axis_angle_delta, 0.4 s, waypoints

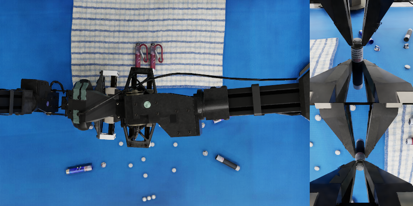R -31 5 106, 1 -2 -100, 100 -6 1, 7. L -31 5 68, -7 -100 -1, -100 7 0, 10. Camera -20 -14 860, 0 -1 -100, -2 -100 1

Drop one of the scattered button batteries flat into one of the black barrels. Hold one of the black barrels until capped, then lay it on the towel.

right position: 0.1 0.0 -0.1; rotation: -0.50 -0.03 -0.86 0.1; gripper: 2.8
left position: 0.0 0.0 0.0; gripper: 0.0
